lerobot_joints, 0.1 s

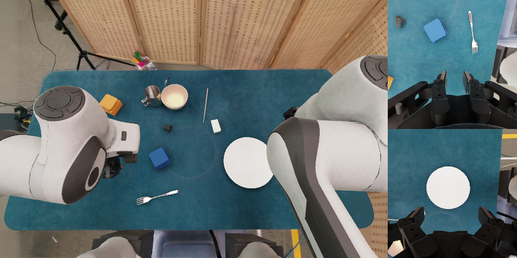R joints -1 -41 0 -152 0 112 45, 335 -256 325, 2 0 -100, -100 1 -2, 85. L joints -2 -43 -9 -161 -4 116 33, 296 200 266, -3 6 -100, -100 -8 3, 28. Camera 162 -20 871, 36 1 -93, 3 -100 0
{"right_j1.pos": -0.7, "right_j2.pos": -41.0, "right_j3.pos": 0.0, "right_j4.pos": -152.3, "right_j5.pos": -0.2, "right_j6.pos": 112.2, "right_j7.pos": 44.6, "right_grip.pos": 100, "left_j1.pos": -2.0, "left_j2.pos": -42.9, "left_j3.pos": -9.3, "left_j4.pos": -161.2, "left_j5.pos": -3.5, "left_j6.pos": 116.0, "left_j7.pos": 33.3, "left_grip.pos": 33}

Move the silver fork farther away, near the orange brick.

{"right_j1.pos": -0.7, "right_j2.pos": -41.0, "right_j3.pos": 0.0, "right_j4.pos": -152.3, "right_j5.pos": -0.2, "right_j6.pos": 112.2, "right_j7.pos": 44.6, "right_grip.pos": 100, "left_j1.pos": -5.0, "left_j2.pos": -45.6, "left_j3.pos": -15.0, "left_j4.pos": -167.6, "left_j5.pos": -7.3, "left_j6.pos": 119.9, "left_j7.pos": 24.7, "left_grip.pos": 33}
